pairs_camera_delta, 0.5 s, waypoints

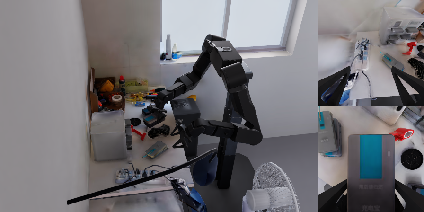R -28 93 2056, -32 90 29, -66 -43 62, 67. L 81 190 1686, -82 49 27, -7 -57 82, 99. Camera 1337, 0 -83 -56

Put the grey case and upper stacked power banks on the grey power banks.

R: position x=+11 y=+94 z=-133 rotation rx=+0.4 ry=-3.2 rz=-2.2 grip=-41 | L: position x=+0 y=+0 z=+0 rotation rx=+0.1 ry=+0.0 rz=+0.0 grip=-1
